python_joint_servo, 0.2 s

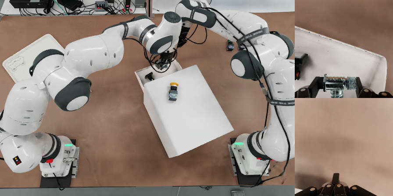R joints 27 52 -4 -67 26 103 -5, 591 -146 85, -37 25 -89, 27 -89 -36, 0. L joints -55 44 1 -72 -1 116 -94, 443 -74 151, 0 0 -100, 65 -76 0, 61. Camera -95 27 1024, 36 0 -93, -1 -100 -1
right.servo_j([0.466, 0.906, -0.063, -1.166, 0.453, 1.795, -0.086])
right.gripper.move(0.000)
left.servo_j([-0.968, 0.759, 0.023, -1.262, -0.014, 2.017, -1.641])
left.gripper.move(0.061)

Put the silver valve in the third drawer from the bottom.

right.servo_j([0.469, 0.904, -0.062, -1.170, 0.454, 1.798, -0.084])
left.servo_j([-0.968, 0.630, 0.021, -1.363, -0.004, 1.980, -1.559])
left.gripper.move(0.021)
